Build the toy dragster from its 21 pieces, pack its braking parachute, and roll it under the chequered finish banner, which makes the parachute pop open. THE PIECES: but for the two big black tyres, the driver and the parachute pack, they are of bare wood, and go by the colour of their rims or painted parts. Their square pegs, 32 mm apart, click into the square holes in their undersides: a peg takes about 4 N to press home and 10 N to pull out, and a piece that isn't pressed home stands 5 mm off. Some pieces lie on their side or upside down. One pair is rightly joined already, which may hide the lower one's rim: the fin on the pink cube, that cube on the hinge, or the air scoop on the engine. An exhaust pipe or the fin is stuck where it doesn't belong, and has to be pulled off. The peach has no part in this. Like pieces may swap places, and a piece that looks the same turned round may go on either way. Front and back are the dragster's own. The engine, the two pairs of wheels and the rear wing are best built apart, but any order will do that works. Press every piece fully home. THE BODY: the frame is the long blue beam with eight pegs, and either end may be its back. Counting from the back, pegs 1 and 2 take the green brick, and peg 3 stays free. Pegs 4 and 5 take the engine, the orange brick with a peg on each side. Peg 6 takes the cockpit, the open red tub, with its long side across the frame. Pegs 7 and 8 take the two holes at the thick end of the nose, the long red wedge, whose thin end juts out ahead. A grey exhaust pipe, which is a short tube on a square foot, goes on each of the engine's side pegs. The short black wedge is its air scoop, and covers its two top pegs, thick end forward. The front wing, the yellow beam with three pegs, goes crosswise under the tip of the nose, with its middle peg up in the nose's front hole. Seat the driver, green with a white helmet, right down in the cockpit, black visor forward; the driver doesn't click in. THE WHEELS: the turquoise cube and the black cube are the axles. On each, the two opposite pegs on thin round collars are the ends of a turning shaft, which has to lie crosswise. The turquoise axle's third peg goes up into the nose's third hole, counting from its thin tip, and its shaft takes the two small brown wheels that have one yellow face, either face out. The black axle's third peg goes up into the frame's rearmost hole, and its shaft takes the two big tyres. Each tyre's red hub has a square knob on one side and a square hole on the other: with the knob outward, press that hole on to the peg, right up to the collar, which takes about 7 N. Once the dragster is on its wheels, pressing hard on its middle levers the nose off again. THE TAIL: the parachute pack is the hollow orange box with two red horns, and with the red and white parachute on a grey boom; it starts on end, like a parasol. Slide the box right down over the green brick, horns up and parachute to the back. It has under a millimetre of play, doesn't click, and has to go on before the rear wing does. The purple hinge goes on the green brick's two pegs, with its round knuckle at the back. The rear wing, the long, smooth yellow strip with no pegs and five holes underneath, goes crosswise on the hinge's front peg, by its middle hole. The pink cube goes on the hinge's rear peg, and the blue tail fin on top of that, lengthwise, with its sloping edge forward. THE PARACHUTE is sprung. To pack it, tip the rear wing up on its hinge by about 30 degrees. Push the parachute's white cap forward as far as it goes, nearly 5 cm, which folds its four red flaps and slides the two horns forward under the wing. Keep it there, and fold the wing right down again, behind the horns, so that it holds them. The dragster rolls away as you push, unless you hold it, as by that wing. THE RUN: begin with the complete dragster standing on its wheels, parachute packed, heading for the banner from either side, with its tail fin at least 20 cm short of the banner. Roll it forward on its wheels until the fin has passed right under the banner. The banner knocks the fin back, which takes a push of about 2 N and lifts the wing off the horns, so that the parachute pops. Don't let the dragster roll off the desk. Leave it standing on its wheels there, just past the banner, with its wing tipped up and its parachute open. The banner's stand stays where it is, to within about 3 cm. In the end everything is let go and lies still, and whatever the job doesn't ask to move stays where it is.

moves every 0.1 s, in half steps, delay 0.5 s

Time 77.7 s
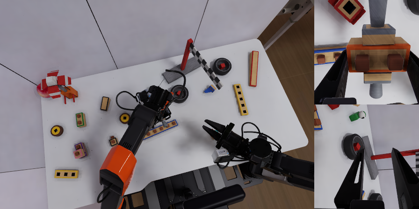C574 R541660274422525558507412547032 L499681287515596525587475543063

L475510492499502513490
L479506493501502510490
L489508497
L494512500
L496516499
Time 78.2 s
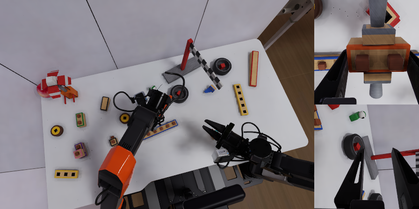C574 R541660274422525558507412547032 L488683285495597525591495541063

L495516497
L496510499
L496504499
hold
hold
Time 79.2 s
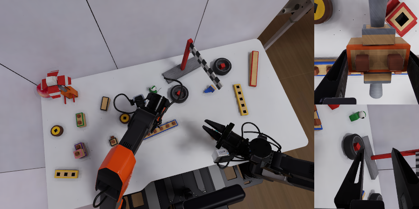C574 R541660274422525558507412547032 L485688284489596525592500540063

hold
L508500485
L519500470498500501490
L524500454
L527500447496502499490
L524500445
L523500454
L518500466
L511510480
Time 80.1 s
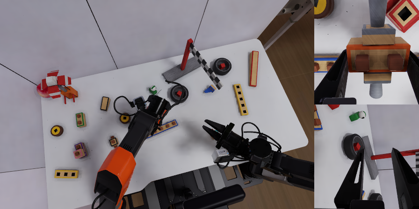C574 R541660274422525558507412547032 L486688281489596524591500541063

L507518490
L504522493
L505514495
L503512497
L502512499
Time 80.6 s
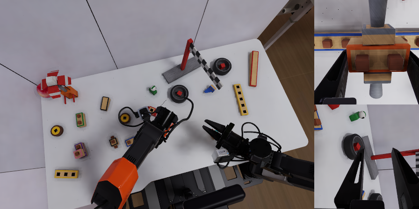C574 R541660274422525558507412547032 L490688271489597523591501540063

L499516498498500501490
L499516498
L502514499
L500508500
L500504500
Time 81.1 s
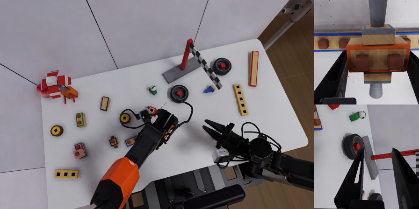C574 R541660274422525558507412547032 L491692270489597523592500540063

hold
hold
hold
L503510497496502499490
L505516495495502497490
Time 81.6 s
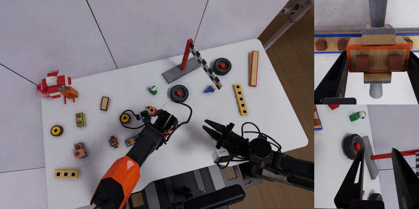C574 R541660274422525558507412547032 L491693270489597523591501540063

L503514497
L499510498
L500508500
L499508498
L501508498
L502508499
L501508498
L501508498
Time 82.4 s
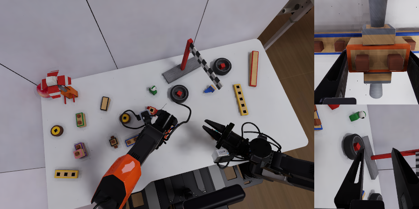C574 R541660274422525558507412547032 L491696270490597521592500540063

L501508498
L502504499
L502504499
L502504499
L501504498
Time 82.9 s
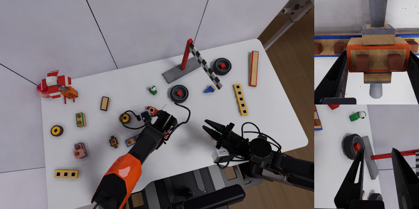C574 R541660274422525558507412547032 L491698270490597521592500540063

L501504498
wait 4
L499508498496500501490
L499512496
L498516494494502502490
L498520494494502502490
L498524492492500502490
L497526490493500504490
L497522490493500504490
L496520493495500504490
L496520493495500504490
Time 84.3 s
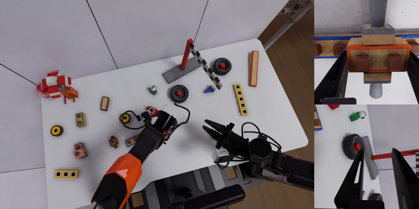C574 R541660274422525558507412547032 L491698270491597521592500540063

L498520492495500504490
L498520492493500504490
L496520493493500504490
L496520493493500504490
L498520492495500504490
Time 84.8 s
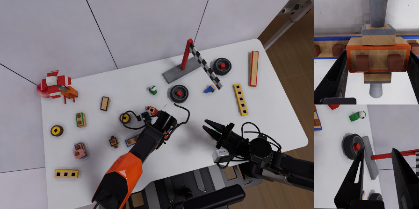C574 R541660274422525558507412547032 L491699269491597521592500540063

L498520492493500504490
L496520493493500504490
L496520493493500504490
L496518493495500504490
L498520492495500504490
L497506497499498502490
L494494502502498501490
L494494502501498502514
L496496501501498502508
L496496501501498502506
L496496501
L496496501
L496496501
L499480498
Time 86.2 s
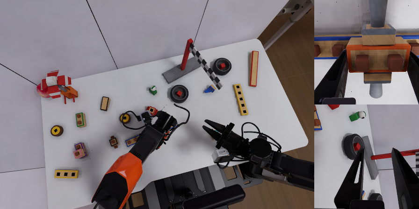C574 R541660274422525558507412547032 L491699269491597521592501540066

L503462495502502499500
L505434495
L507410496505502496500
L481426497506502492500
L451452497507504490500
L426470494506502492500
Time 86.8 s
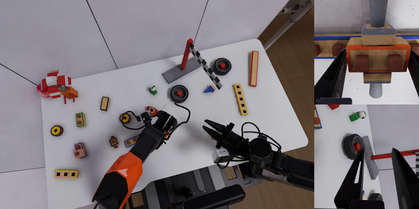C574 R541660274422525558507412547032 L490699269488598519591503541068

L447480496505498495500
L448484500505500495495
L440486502507504494495
L421484501509500495500
L444486501507498496500
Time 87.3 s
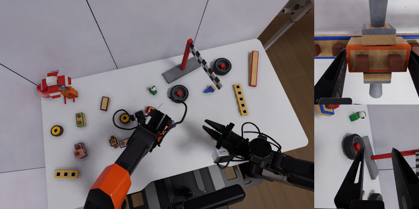C574 R541660274422525558507412547032 L485686267492598520593500538068

L445492503507498496495
L500500500500500500495
L500500500500500500500
L509496504501508498500
L497496503
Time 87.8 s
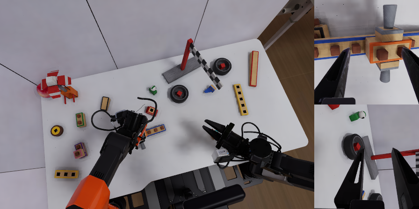C574 R541660274422525558507412547032 L470683266495597524593495536064

L501496502
L501496502
L501496502
L512486499501500502500
L522478496498500507500
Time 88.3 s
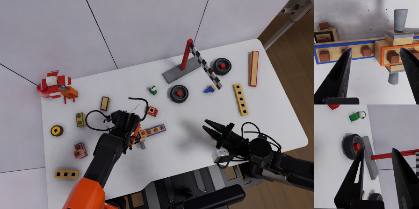C574 R541660274422525558507412547032 L467683266496597524593495535060

L542462494496500514506
L555456495495502518506
L555476497495504518508
L543498496499504517505
L529512494498504515500
L523510494497504511500
L516508498500502506500
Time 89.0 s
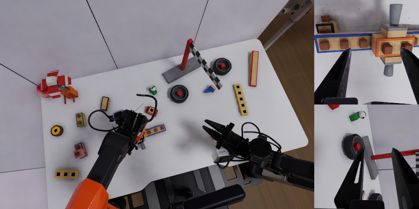C574 R541660274422525558507412547032 L471678265489597522593502538063

L510510499
L508512500501502504500
L508514498
L510516499499502504500
L506512498
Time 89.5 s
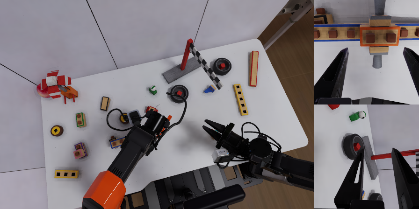C574 R541660274422525558507412547032 L478677264478595520592514536069

L506506498
hold
hold
hold
hold
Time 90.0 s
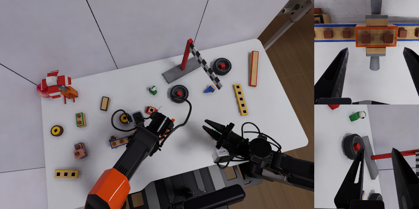C574 R541660274422525558507412547032 L479680264475595521592517536069

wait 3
L497518503
L493534506498500501500
L485552506
L480560510
L481552507
L484546502494496500500
L484542502492496502477
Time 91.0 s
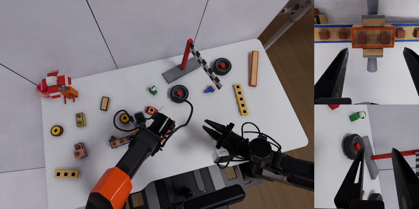C574 R541660274422525558507412547032 L480682264475594521592516535069

L487538504492496502477
L498496499496500501483
L501478496496498499483
L517468495498496494483
L535466500504494486490
